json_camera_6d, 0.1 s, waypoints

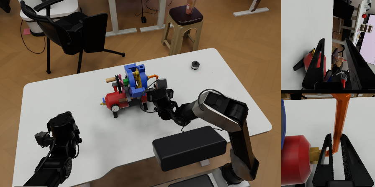R 77 -37 878, -15 -64 76, 99 -14 7, 13. L -277 90 708, -35 -41 84, -11 -87 -47, 28. Camera 805, 0 -57 -82
{"right": {"position": [0.077, -0.037, 0.878], "rotation": [-0.060, -0.757, -0.650, 0.987, -0.143, 0.075], "gripper": 0.013}, "left": {"position": [-0.277, 0.090, 0.708], "rotation": [-0.930, 0.258, -0.260, -0.111, -0.875, -0.472], "gripper": 0.028}}

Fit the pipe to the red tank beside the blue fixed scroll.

{"right": {"position": [0.060, -0.032, 0.875], "rotation": [-0.063, -0.759, -0.648, 0.980, -0.169, 0.103], "gripper": 0.012}, "left": {"position": [-0.277, 0.090, 0.708], "rotation": [-0.931, 0.259, -0.258, -0.111, -0.873, -0.475], "gripper": 0.028}}
